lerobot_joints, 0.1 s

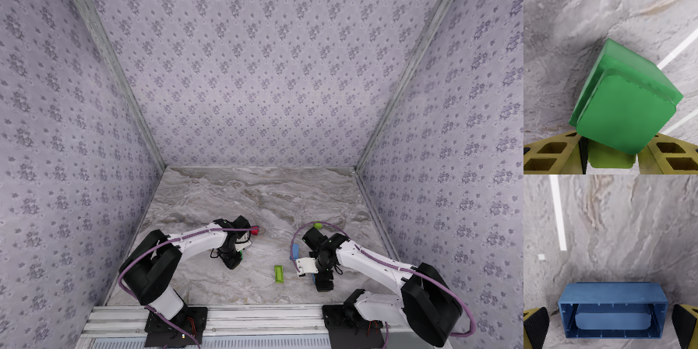R joints 35 72 36 -54 -1 -58, 137 -208 27, -2 0 -100, 100 4 -2, 81. L joints -42 93 52 -49 0 8, 194 140 20, -1 1 -100, -74 -67 0, 31. Camera -119 37 875, 68 -3 -73, -2 -100 3
{"right_j1.pos": 35.1, "right_j2.pos": 72.1, "right_j3.pos": 35.6, "right_j4.pos": -54.3, "right_j5.pos": -1.4, "right_j6.pos": -58.2, "right_grip.pos": 87, "left_j1.pos": -42.0, "left_j2.pos": 93.0, "left_j3.pos": 51.6, "left_j4.pos": -48.9, "left_j5.pos": 0.5, "left_j6.pos": 7.9, "left_grip.pos": 33}

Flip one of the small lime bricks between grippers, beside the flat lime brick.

{"right_j1.pos": 34.8, "right_j2.pos": 70.3, "right_j3.pos": 39.5, "right_j4.pos": -61.2, "right_j5.pos": -1.4, "right_j6.pos": -58.1, "right_grip.pos": 88, "left_j1.pos": -42.0, "left_j2.pos": 93.0, "left_j3.pos": 51.6, "left_j4.pos": -48.9, "left_j5.pos": 0.5, "left_j6.pos": 7.9, "left_grip.pos": 24}
